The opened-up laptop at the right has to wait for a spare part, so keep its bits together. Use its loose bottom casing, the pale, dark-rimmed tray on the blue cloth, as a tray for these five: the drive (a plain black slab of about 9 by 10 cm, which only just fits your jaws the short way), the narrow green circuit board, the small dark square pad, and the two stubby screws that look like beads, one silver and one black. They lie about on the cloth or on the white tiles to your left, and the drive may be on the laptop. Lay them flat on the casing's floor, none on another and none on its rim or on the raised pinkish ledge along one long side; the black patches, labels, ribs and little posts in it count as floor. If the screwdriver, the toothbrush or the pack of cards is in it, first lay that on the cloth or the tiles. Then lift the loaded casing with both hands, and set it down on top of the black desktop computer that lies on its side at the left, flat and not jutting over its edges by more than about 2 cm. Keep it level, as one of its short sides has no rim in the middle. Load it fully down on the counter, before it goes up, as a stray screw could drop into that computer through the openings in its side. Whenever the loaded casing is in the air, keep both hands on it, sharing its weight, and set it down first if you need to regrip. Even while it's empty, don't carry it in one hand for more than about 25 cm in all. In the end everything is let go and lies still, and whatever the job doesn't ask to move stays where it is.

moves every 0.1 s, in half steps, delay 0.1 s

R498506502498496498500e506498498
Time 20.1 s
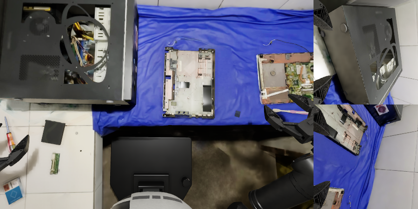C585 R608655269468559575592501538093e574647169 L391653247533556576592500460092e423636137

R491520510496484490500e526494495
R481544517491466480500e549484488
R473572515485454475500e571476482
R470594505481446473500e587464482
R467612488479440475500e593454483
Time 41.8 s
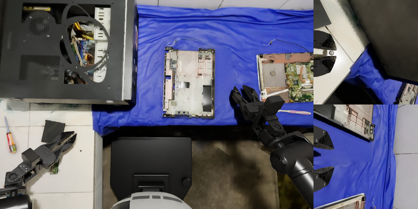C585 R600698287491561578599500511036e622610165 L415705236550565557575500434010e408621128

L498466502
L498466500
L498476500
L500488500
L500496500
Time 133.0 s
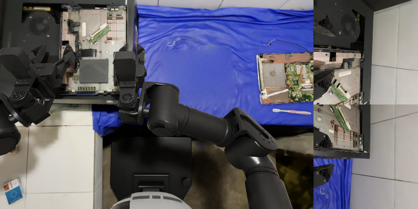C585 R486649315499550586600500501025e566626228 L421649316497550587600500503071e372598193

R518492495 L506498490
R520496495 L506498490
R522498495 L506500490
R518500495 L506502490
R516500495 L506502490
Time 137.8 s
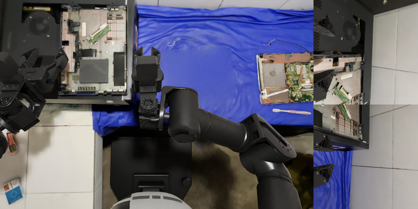C585 R498646311499550587600500501025e577627224 L418646312499550586600500502071e369588190

done
